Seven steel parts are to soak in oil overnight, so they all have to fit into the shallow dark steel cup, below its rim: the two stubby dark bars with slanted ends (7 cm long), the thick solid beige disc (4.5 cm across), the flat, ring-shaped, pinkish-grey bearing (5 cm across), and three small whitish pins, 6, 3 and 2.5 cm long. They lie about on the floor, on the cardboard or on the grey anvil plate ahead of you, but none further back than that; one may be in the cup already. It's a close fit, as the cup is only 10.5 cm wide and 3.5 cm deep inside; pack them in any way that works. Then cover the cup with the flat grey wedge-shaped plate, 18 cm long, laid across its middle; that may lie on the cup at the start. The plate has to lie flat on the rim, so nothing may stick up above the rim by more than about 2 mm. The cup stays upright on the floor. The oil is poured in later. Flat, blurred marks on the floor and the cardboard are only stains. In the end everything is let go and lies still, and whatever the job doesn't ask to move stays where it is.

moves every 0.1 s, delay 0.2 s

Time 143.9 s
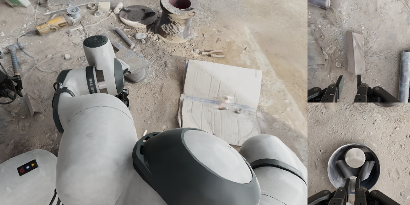C561 R462673344500600500600500507013e505558243 L358659343500600500586500551029e410519266

R498507501
R499509501
R499509502
R499508501
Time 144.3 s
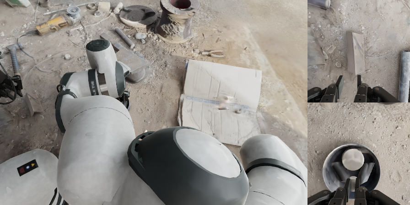C561 R462676344500600500600500507013e504559244 L358659343500600500586500551029e410519266

R499507501
R499506501
R498503501
R498501501
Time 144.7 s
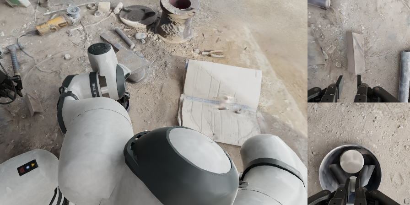C561 R463680345501600500600499507013e503561245 L358659343500600500586500551029e410519266

hold
hold
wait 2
R500500500500499500514
R500500500499499500506
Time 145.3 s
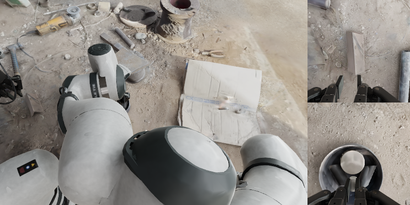C561 R462680345500600500600500507013e503561245 L358659343500600500586500551029e410519266

R500499500499500500506
hold
R501476498
R502454496
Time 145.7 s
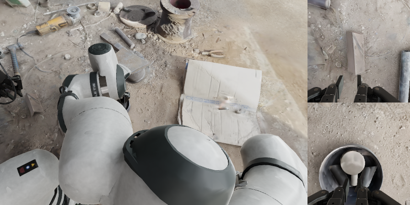C561 R462680345500600500600500508018e504560245 L358659343500600500586500551029e410519266

R510455486500504500500
R520477478499508500500
R527503475501509499500
R523505475501508499500
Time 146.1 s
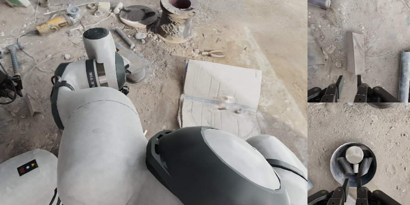C561 R464666342499600499600501504018e508553241 L358659343500600500586500551029e410519266

R522504475500509500500
R523504475500509501500
R524505475501509501500
R524504474500509500500
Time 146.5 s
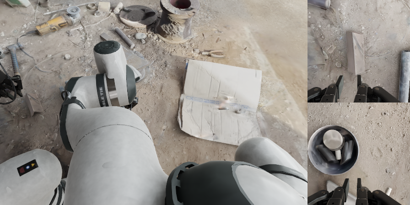C561 R474668332501600499600499491018e513550232 L358659343500600500586500551029e410519266

R523504474500509500500
R522504476500509501500
R514502485500505501500
R512502486500504500500e508500486
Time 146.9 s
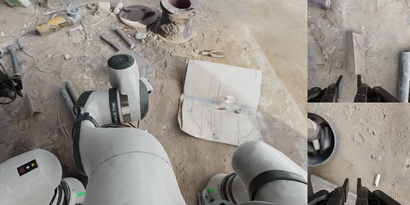C561 R483671322501600500597499477018e518547224 L358659343500600500586500551029e410519266

R511502487500505500500e507500487
R516503484500505500500
R509501489501503500500
R506500493500503500500
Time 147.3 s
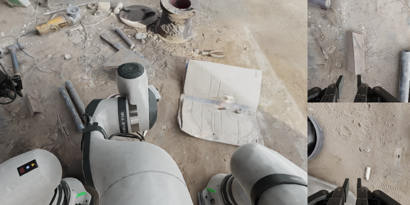C561 R489672316500600500595499470018e521546219 L358659343500600500586500551029e410519266

R507501495500503500500
R508502492500503500500
R506501492
R505500493500502501500
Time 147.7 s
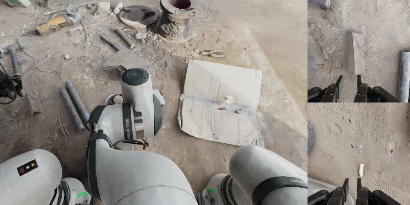C561 R491673313501600500594499466018e524546216 L358659343500600500586500551029e410519266

R506500495
R506501495500502500500
R505501494
R502500496
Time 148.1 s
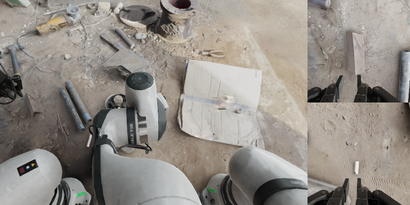C561 R494673311500600500593500464018e526546213 L358659343500600500586500551029e410519266

hold
hold
hold
hold
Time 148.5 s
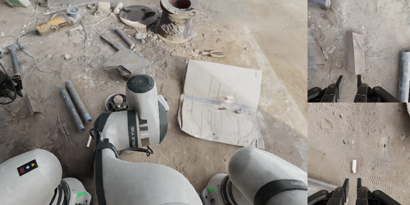C561 R494673309501600500593500463018e526546213 L358659343500600500586500551029e410519266

R502507504499502501530
R503514507499503501530
R503519510500503500528
R500519509500503500518
R499518505500502500509
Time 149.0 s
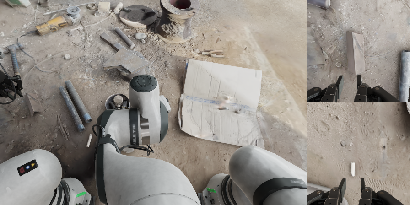C561 R496677311500600499592500460035e524546215 L358659343500600500586500551029e410519266

R501518504
R499514503
R499508501
R499506501
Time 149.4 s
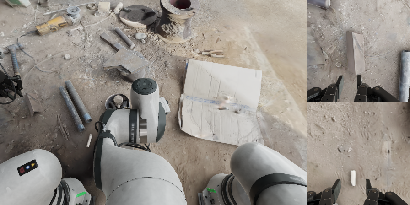C561 R496683313500600499591500458049e519549219 L358659343500600500586500551029e410519266

R500507500
R500509501
R500509501
R499508501
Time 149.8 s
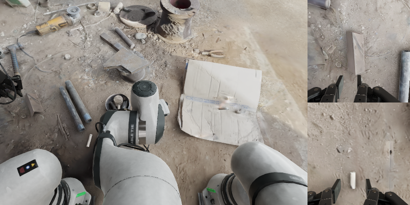C561 R496686313500600499591500458049e517551220 L358659343500600500586500551029e410519266

R499508501
R499505501
R499502501
hold
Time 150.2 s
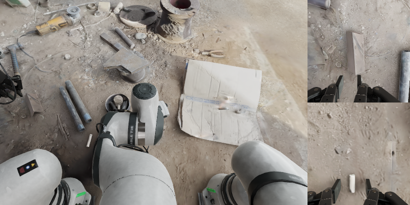C561 R496689313500600499591500458049e516552220 L358659343500600500586500551029e410519266

hold
R500500500500500500460
R500500500500500500460
R500500500500500500460
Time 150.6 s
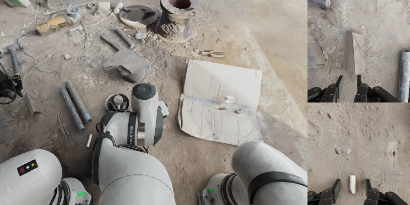C561 R496689313500600499591500458048e515552220 L358659343500600500586500551029e410519266

R500500500500500500464
R500500500500500500474
R500500500500500500483
R500501500500500500490
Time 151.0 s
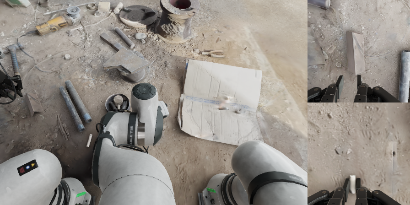C561 R496689313500600499591500458014e515552220 L358659343500600500586500551029e410519266

R500501500500500500491
R500500500500500500491
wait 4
R499476501
R499453502
R493450506499499500491
R489467511499498500491
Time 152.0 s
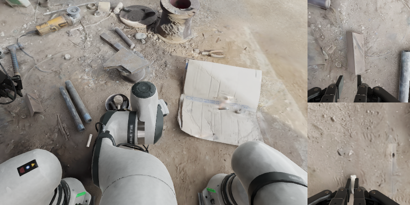C561 R495684315500600500591500458010e516551220 L358659343500600500586500551029e410519266

R484488523500497498491
R480496527500496499491
R479500528500496499491
R479501527500497499491
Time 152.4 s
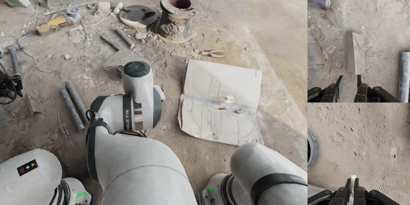C561 R491672319499600500592501461010e521546220 L358659343500600500586500551029e410519266

R479500526499497499491
R478501526499496499491
R481501525500496499491
R483501521
